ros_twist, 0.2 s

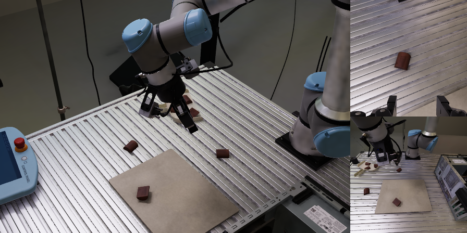R 354 -165 161, -37 17 -91, 41 91 1, 46. Camera 931 535 891, -47 -63 -62, -80 60 0

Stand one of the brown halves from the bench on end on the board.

twist: {linear: {x: -0.058, y: -0.053, z: -0.105}, angular: {x: 0.30, y: 0.44, z: -0.45}}
gripper: {position: 0.046}
